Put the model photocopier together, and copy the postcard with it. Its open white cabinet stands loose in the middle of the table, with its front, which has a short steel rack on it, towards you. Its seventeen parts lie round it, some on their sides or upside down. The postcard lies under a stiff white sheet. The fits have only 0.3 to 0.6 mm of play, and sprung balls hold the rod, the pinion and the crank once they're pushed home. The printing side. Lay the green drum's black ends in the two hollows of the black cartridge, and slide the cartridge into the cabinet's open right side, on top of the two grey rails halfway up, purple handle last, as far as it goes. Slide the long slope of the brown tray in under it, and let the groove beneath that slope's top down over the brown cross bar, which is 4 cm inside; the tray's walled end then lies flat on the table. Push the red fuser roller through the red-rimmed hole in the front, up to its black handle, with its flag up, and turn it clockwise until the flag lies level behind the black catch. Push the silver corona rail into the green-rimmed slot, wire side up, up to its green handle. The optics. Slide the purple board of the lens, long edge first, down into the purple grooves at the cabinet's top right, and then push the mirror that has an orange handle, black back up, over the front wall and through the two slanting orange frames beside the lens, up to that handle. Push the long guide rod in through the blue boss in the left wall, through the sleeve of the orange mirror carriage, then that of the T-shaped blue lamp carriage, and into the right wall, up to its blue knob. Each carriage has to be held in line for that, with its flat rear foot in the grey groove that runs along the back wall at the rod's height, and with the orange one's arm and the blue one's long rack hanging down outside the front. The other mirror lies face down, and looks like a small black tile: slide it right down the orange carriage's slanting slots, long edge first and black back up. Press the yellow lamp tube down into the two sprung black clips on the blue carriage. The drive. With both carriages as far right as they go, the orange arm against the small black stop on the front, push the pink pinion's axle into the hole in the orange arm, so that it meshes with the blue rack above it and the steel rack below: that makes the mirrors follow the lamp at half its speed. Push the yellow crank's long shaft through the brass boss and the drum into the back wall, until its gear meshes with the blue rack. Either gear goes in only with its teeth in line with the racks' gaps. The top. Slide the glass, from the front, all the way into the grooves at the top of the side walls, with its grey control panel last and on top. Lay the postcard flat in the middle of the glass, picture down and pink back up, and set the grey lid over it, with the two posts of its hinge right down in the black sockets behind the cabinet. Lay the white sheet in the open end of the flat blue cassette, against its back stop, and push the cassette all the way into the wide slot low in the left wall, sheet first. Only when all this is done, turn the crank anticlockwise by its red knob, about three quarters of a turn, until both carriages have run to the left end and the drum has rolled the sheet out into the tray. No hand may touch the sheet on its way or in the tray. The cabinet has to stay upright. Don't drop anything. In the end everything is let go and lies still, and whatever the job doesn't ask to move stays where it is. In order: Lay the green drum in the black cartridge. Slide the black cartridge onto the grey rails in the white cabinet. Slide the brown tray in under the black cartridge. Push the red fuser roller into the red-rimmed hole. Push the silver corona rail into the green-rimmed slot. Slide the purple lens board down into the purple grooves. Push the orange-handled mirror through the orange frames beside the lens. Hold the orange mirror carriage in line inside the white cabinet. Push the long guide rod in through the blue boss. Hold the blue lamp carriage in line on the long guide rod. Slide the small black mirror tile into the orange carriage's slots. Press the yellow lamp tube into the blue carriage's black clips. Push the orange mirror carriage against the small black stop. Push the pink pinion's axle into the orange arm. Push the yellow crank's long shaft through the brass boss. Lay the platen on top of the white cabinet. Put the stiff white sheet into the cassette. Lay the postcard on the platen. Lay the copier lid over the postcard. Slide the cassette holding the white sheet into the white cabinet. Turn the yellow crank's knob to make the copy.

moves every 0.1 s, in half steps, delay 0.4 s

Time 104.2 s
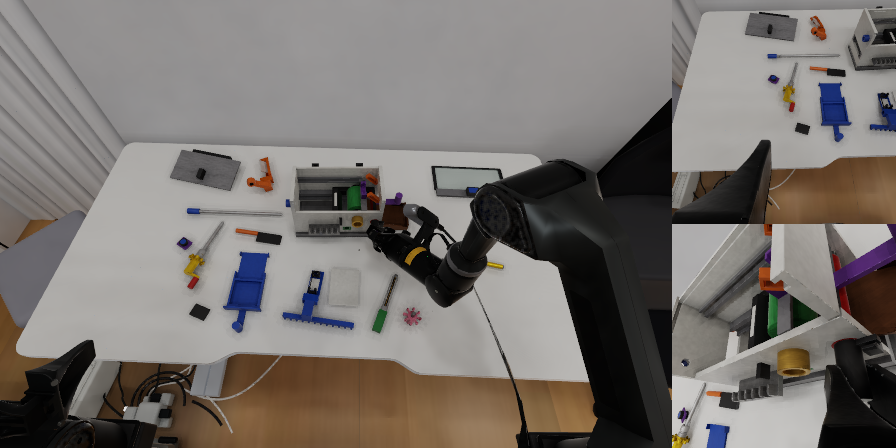C556 R519655348452546575572569504018 L422585270501565576600502497100

R504502502496504504490
R502502502498502502490
R500500500500500500490
R502500502500500500514
R502500502500500500509
R502500502500502500506
R496500494
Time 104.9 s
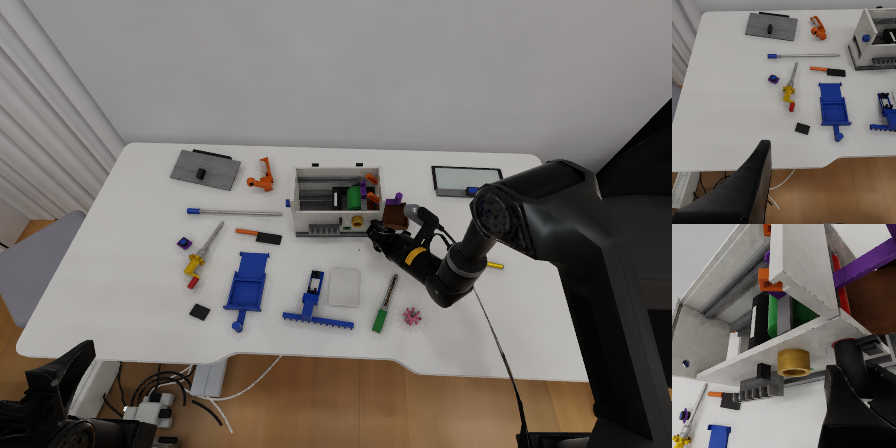C556 R519655348452546575572569504018 L422585270501565576600502497100

R496500492
R496500492
R496500492
R498500494
